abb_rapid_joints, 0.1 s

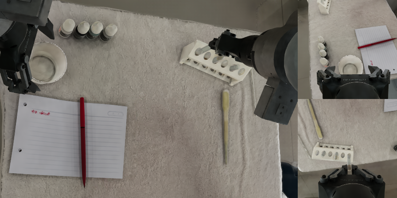R joints 18 26 -65 104 -39 38 -61, 517 -337 108, 33 -4 -94, 11 99 -1, 11. L joints -23 -58 83 -92 -56 29 37, 438 -48 64, -6 -50 -87, -99 12 0, 89. Camera 281 24 700, 18 -37 -91, 9 -92 39
T_ROB_R: MoveAbsJ [18.1,26.1,-65.2,103.6,-39.5,38.3,-61.2], vmax, fine, tool0;
T_ROB_R: g_MoveTo 10.9;
T_ROB_L: MoveAbsJ [-22.8,-57.5,83.4,-91.8,-56.0,28.6,36.7], vmax, fine, tool0;
T_ROB_L: g_MoveTo 89.5;

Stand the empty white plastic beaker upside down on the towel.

T_ROB_R: MoveAbsJ [18.8,26.6,-67.5,102.9,-40.5,37.3,-59.3], vmax, fine, tool0;
T_ROB_R: g_MoveTo 4.1;
T_ROB_L: MoveAbsJ [-22.3,-57.7,84.0,-91.2,-56.0,28.1,35.9], vmax, fine, tool0;
T_ROB_L: g_MoveTo 90.0;
